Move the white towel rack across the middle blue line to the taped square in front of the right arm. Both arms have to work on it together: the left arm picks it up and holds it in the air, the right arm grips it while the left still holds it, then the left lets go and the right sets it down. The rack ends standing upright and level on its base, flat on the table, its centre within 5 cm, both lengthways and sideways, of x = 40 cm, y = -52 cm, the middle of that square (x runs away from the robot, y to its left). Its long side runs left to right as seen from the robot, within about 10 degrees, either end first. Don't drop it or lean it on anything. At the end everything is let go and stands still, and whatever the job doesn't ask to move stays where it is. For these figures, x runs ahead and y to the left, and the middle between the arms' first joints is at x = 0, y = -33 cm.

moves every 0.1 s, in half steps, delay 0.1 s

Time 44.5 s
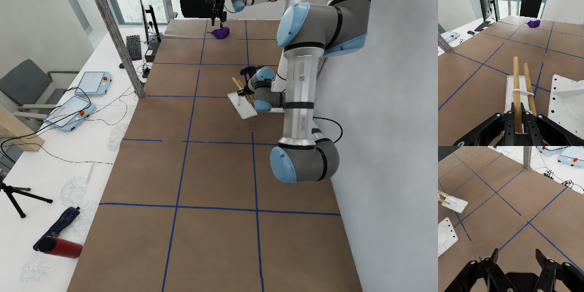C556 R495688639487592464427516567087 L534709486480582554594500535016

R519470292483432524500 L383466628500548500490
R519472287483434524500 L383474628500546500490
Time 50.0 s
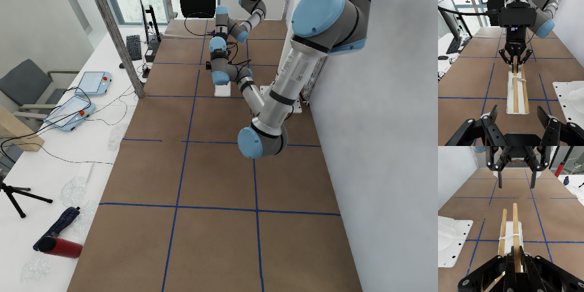C556 R503702548498581442400501504016 L500685509503582557600500495087

R504522661 L497412436
R503530664502502495490 L497432450
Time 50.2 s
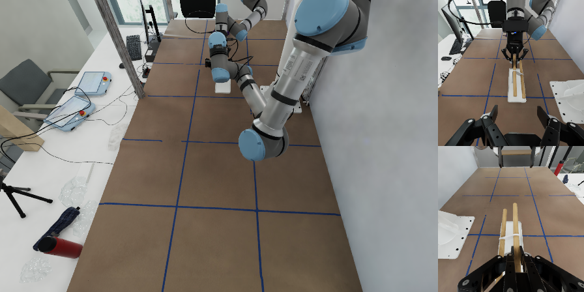C556 R503703557499581442400501504016 L500678504503582557600500495087

R503542650 L497458468
R503552637 L499474480
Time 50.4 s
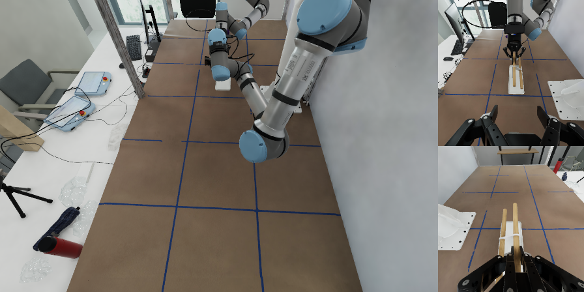C556 R503705567499582442400502505016 L500673501503582557600500495087

R502562613 L499486489
R502568590 L499494494
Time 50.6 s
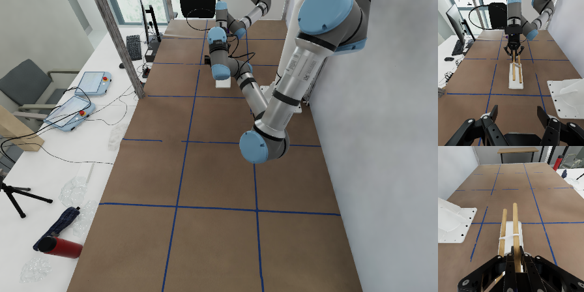C556 R503708575500582442400503505016 L500671500503582557600500495087

R502566566 L498498496
R501564547
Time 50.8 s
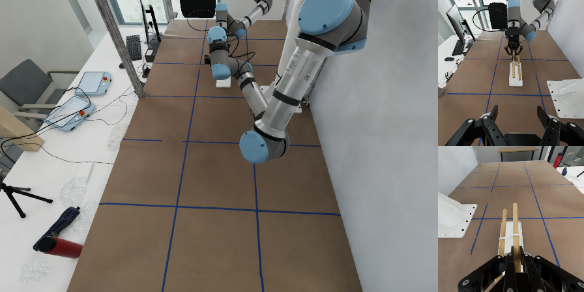C556 R504712581500582443400503505016 L500671500503582557600500495087

R501552529
R501542515
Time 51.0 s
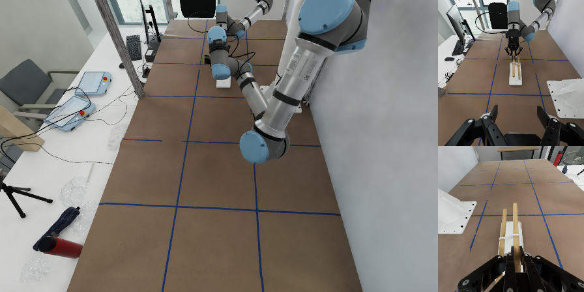C556 R504716584500582443400503505016 L500671499503582557600500495087

R502528508
R502516504
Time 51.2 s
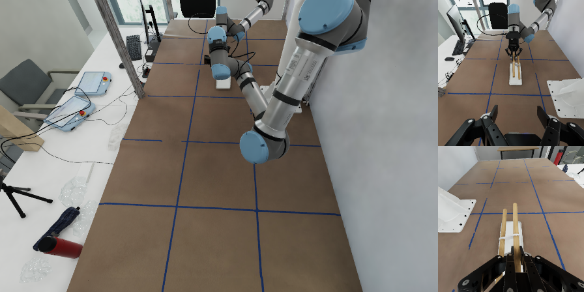C556 R504719585500582443400503505016 L500671499503582557600500495087

R501508502
R501504502
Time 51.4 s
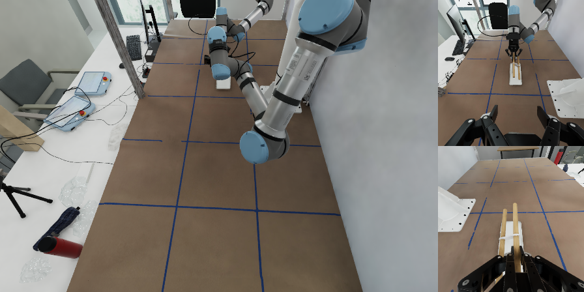C556 R504720585500582443400503505016 L500671499503582557600500495087

hold
hold
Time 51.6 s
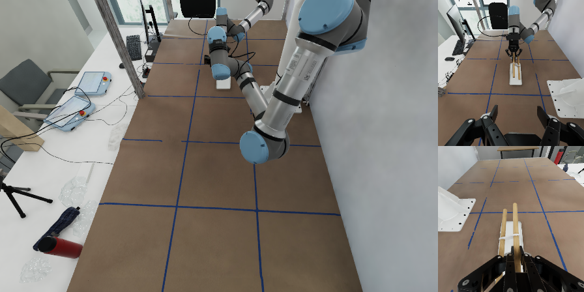C556 R504720585500582443400503505016 L500671499503582557600500495087

hold
R500502500
R500504500
R500506500
R500506500
R500506500
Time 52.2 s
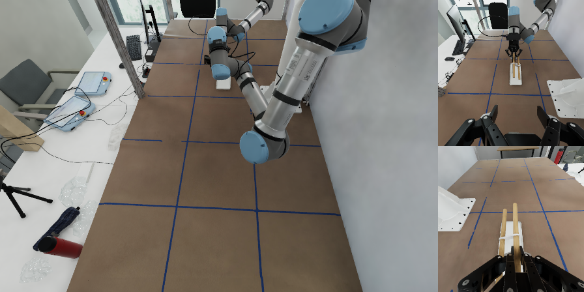C556 R504721585500582443400503505016 L500671499503582557600500495087

R500506500
R499506498
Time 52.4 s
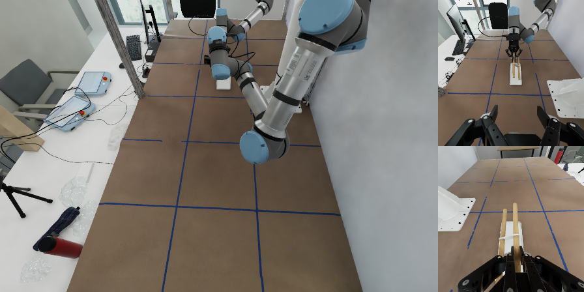C556 R504721585500582443400503505016 L500671499503582557600500495087

R499504498
R499504498
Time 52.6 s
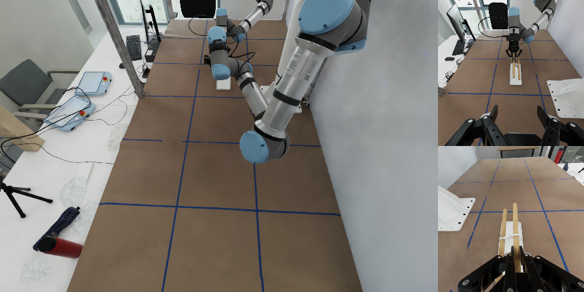C556 R504722585500582443400503505016 L500671499503582557600500495087

R499506498
R499506498
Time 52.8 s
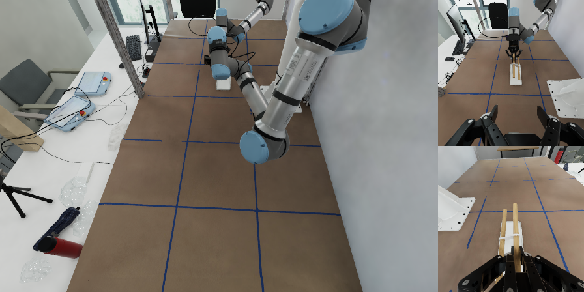C556 R504722585500582442400503505016 L500671499503582557600500495087

R500500500
hold
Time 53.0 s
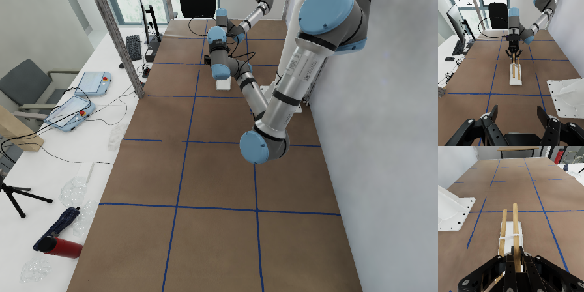C556 R504722585500582442400503505016 L500671499503582557600500495087

R501498502
R501496502
R501494502
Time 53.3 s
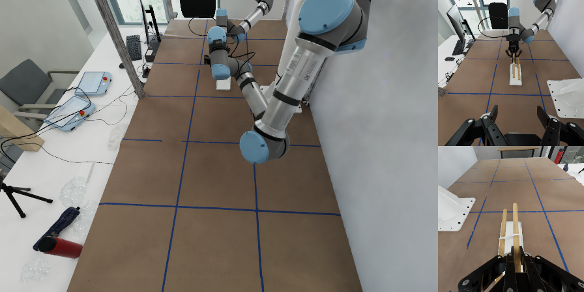C556 R504722585500582442400503505016 L500671499503582557600500495087

R500494500
R500494500
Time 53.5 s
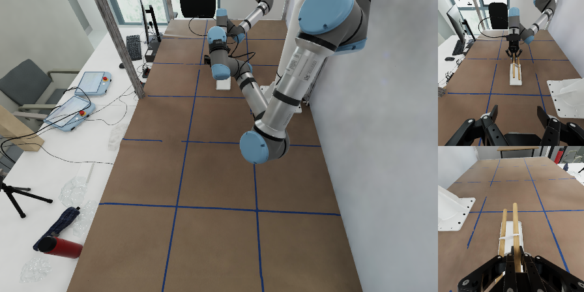C556 R504722585500582443400504505016 L500671499503582557600500495087

R500496500500500500540
R500496500500500500540
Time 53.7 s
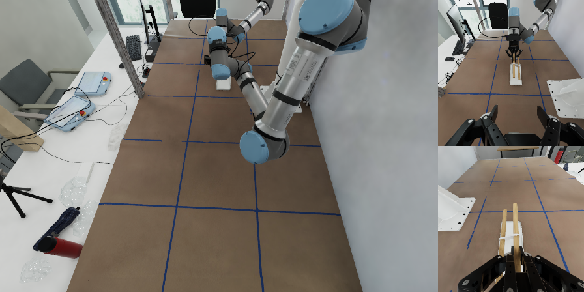C556 R504722585500582443400504505016 L500671499503582557600500495087

R500496500500500500540
R500496500500500500540
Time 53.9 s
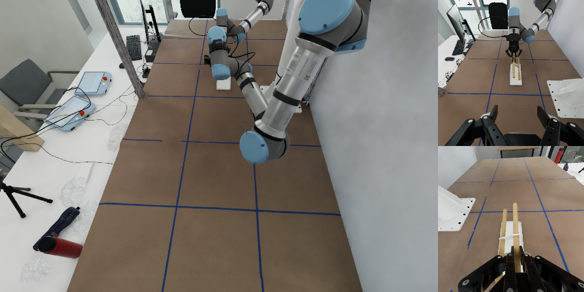C556 R504722585500582443400504505020 L500671499503582557600500495087

R498490505500500500540
R499484512500500500540
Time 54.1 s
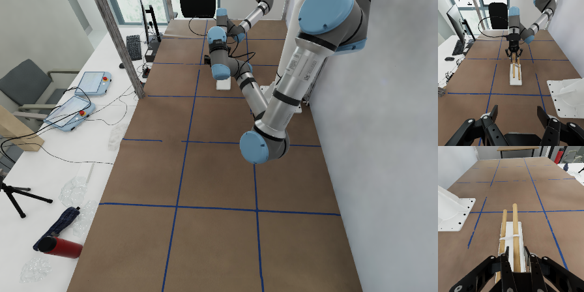C556 R504721585500582443400504505046 L500671499503582557600500495087

R498466523500500500533
R500448536500500500531
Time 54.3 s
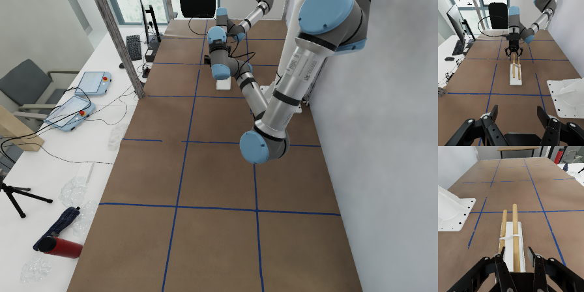C556 R504720586500582442400504505058 L500671499503582557600500495087

R500422549500500500526
R502400562500500500514
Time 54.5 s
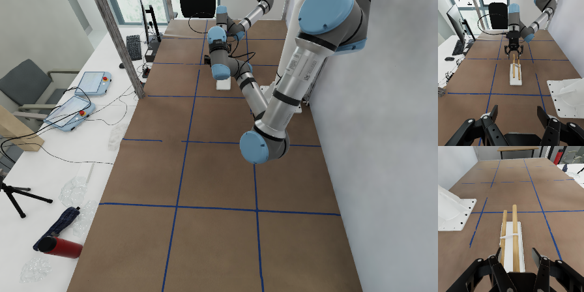C556 R504718587500582442400504505073 L500671499503582557600500495087

R502384566
R502376566
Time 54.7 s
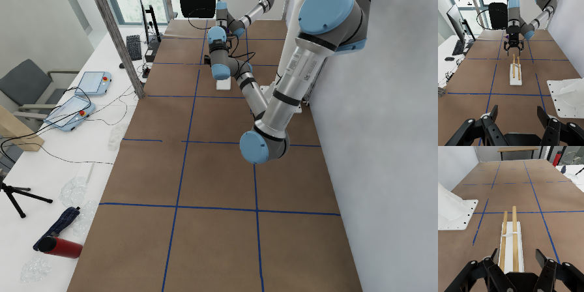C556 R504712591500582443400504505087 L500671499503582557600500495087

R502384557
R502394548
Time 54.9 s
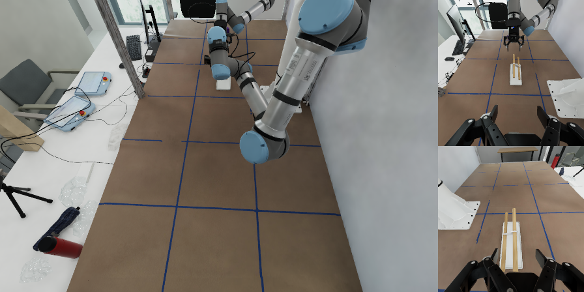C556 R504704595500582443400504505087 L500671499503582557600500495087

R501416538
R500436527
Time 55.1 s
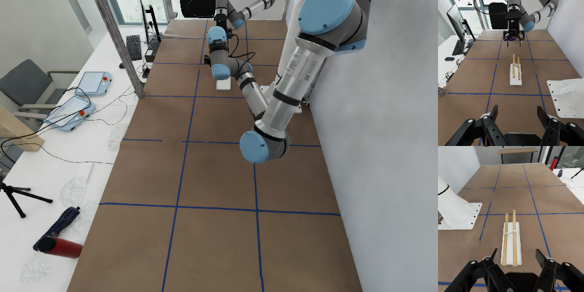C556 R504698598500582443400504505087 L500671499503582557600500495087

R500460518
R500476509
